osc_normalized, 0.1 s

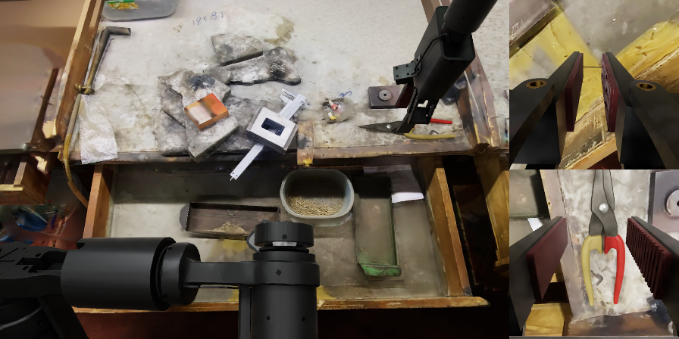R 656 -269 63, 6 0 -100, 100 -4 6, 47. L 380 -40 -45, 13 0 -99, -62 -78 -8, 15. Camera 232 -34 656, 45 7 -89, 6 -100 -4

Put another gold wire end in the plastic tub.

[0.000, 0.000, 0.000, 0.000, 0.000, 0.000, -0.13, -0.004, -0.002, -0.001, 0.000, 0.000, 0.000, 0.82]
